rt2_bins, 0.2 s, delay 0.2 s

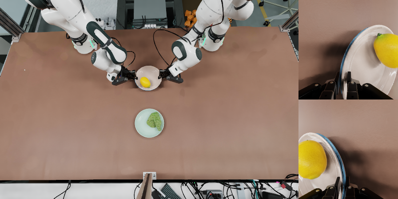R 324 -90 45, -3 59 -81, 1 -81 -59, 15. L 321 95 45, -1 -58 -81, 2 -81 58, 16. Camera 849 40 1046, -33 -3 -94, 0 100 -3

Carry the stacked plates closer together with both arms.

0 127 127 123 128 128 128 255 128 127 123 128 128 128 255
